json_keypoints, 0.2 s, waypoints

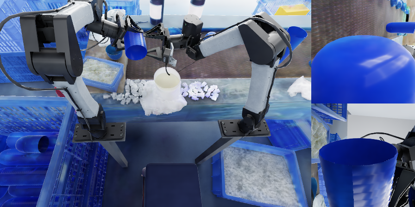R 296 106 201, -12 99 -1, -8 1 100, 98. L 336 156 200, 18 -83 -52, 1 -53 85, 88. Camera -245 108 665, 49 -5 -87, -4 -100 3
{"right": {"points": [310.6, -13.5, 203.3, 301.0, 105.3, 142.9, 291.7, 106.0, 260.1]}, "left": {"points": [314.5, 256.3, 262.8, 336.7, 127.7, 246.0, 335.6, 184.4, 154.6]}}

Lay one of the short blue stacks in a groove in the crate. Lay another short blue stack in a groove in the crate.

{"right": {"points": [304.2, -62.9, 208.9, 294.1, 56.0, 148.4, 292.2, 57.2, 266.6]}, "left": {"points": [297.7, 296.6, 267.5, 322.1, 172.5, 244.0, 319.4, 221.3, 165.5]}}
